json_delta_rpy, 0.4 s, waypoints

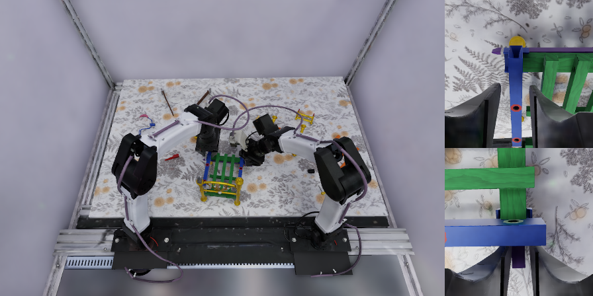R 297 -71 36, 9 60 -79, 99 -16 -2, 18. L 308 79 88, 23 -3 -97, -14 -99 0, 29. Camera -180 10 949, 51 2 -86, 0 -100 -2

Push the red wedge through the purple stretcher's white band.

{"right": {"position": {"x": -2.0, "y": -0.9, "z": -0.9}, "rotation": {"roll": -0.4, "pitch": 0.8, "yaw": 0.0}}, "left": {"position": {"x": 3.8, "y": 46.2, "z": 34.1}, "rotation": {"roll": 7.6, "pitch": 4.9, "yaw": -26.9}}}
